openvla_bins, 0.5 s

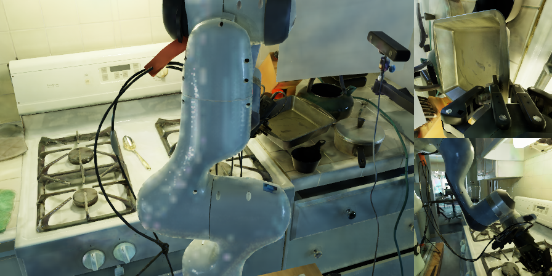R 185 -25 1312, 60 39 70, -61 79 8, 18. Camera 769, 0 -84 -54

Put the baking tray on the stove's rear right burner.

128 129 129 127 128 128 0
